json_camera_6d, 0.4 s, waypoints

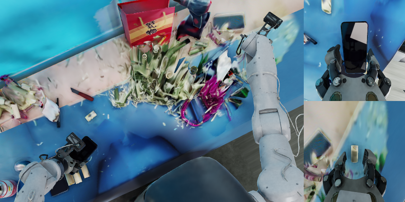R 486 -270 1324, 38 -29 88, 79 60 -14, 52. L -295 219 1194, 31 -15 94, 75 64 -14, 74. Camera 1276, 0 -23 -97
{"right": {"position": [0.486, -0.270, 1.324], "rotation": [0.486, -0.744, -0.458, 0.786, 0.601, -0.142], "gripper": 0.052}, "left": {"position": [-0.295, 0.219, 1.194], "rotation": [0.581, -0.752, -0.310, 0.754, 0.641, -0.143], "gripper": 0.074}}

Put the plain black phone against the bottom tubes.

{"right": {"position": [0.486, -0.270, 1.324], "rotation": [0.487, -0.743, -0.458, 0.785, 0.603, -0.143], "gripper": 0.052}, "left": {"position": [-0.232, 0.234, 1.198], "rotation": [0.736, -0.577, -0.353, 0.551, 0.814, -0.181], "gripper": 0.058}}
